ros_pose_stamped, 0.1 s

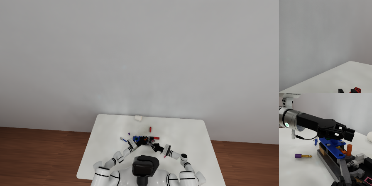R 320 -97 70, 44 80 -41, 88 -48 0, 14. L 372 -32 138, 65 -73 -22, -75 -66 -1, 19. Camera -51 22 1338, 66 3 -75, 4 -100 0
right_pose: {position: {x: 0.3203, y: -0.0967, z: 0.0705}, orientation: {x: -0.723, y: -0.429, z: -0.465, w: 0.276}}
right_gripper: {position: 0.0139}
left_pose: {position: {x: 0.3718, y: -0.0323, z: 0.1383}, orientation: {x: 0.711, y: -0.323, z: 0.570, w: 0.255}}
left_gripper: {position: 0.0193}

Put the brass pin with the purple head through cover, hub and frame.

right_pose: {position: {x: 0.3185, y: -0.0955, z: 0.0697}, orientation: {x: -0.725, y: -0.423, z: -0.469, w: 0.275}}
right_gripper: {position: 0.0000}
left_pose: {position: {x: 0.3718, y: -0.0321, z: 0.1382}, orientation: {x: 0.711, y: -0.322, z: 0.570, w: 0.255}}
left_gripper: {position: 0.0186}
